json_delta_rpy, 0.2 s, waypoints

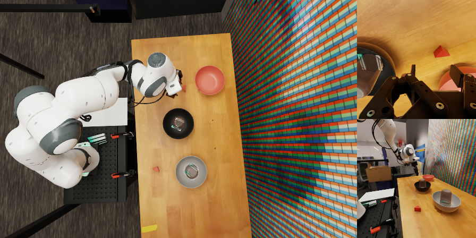R 503 370 121, 23 -8 -97, 36 93 1, 64. Camera 502 87 1246, 0 11 -99, 100 1 1

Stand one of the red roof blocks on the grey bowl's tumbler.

{"arm": {"position": {"x": 5.8, "y": 36.9, "z": -26.0}, "rotation": {"roll": -3.9, "pitch": -8.5, "yaw": 9.3}, "grip": 0.74}}
